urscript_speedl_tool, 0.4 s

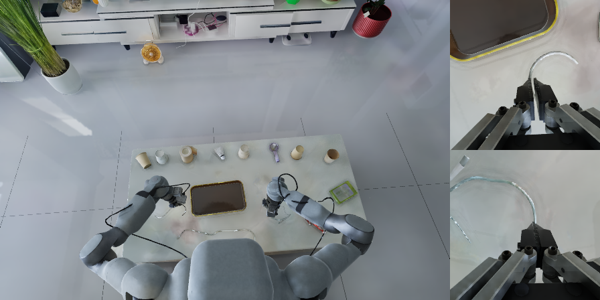R 254 1409 336, 0 100 0, -99 0 16, 2. L -239 1410 357, 17 99 -3, -12 0 -99, 3. Camera 1477, 1 90 44, 100 -1 0

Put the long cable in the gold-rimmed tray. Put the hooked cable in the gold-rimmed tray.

speedl(in_tool([0.001, 0.013, 0.001, 0.00, 0.00, -0.15]), a=5) # right
rq_move(255) # right
speedl(in_tool([0.130, -0.065, 0.024, -0.03, 0.00, 0.17]), a=5) # left
rq_move(255) # left
